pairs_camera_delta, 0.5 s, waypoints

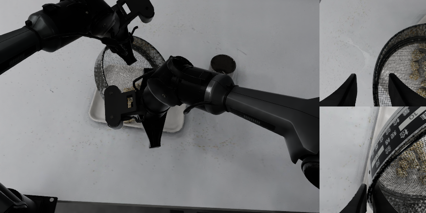R -34 20 680, -22 26 94, -9 -96 25, 5. L -91 -166 698, 10 -7 99, 52 86 1, 35. Camera 726, 0 -50 -87

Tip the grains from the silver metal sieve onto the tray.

R: position x=+75 y=+29 z=+13 rotation rx=-5.5 ry=+16.5 rz=-18.3 grip=-5 | L: position x=+1 y=+35 z=+5 rotation rx=-7.0 ry=+6.2 rz=-11.7 grip=+1
